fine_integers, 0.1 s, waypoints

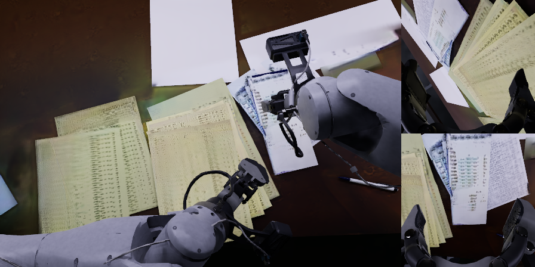R 503 -181 148, 40 3 -92, 18 -98 5, 110. L 335 -78 100, 45 -50 -74, -57 48 -67, 111. Camera 246 11 834, 27 -1 -96, -4 -100 0
50287,-18104,14790,30470,3011,6443,10997,33525,-7785,10025,-11220,25004,-10020,11111

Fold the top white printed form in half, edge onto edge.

50455,-18912,15590,30468,3010,6601,12044,33341,-7377,10225,-11123,25010,-9954,12060
